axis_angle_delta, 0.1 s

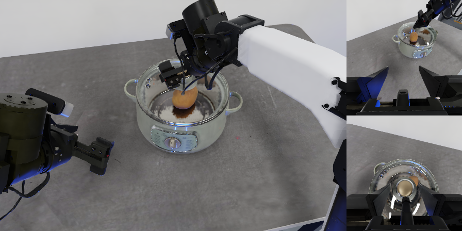R 470 -144 183, 59 20 -78, 31 -95 0, 74. L 313 73 194, 61 -45 -65, -59 -81 1, 83. Camera -10 -23 612, 63 -13 -76, -20 -98 0

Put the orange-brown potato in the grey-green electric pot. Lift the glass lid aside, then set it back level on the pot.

right position: -1.7 -0.5 2.9; rotation: 0.47 -0.65 -0.59 0.1; gripper: 7.5
left position: 0.0 0.0 0.0; gripper: 8.4
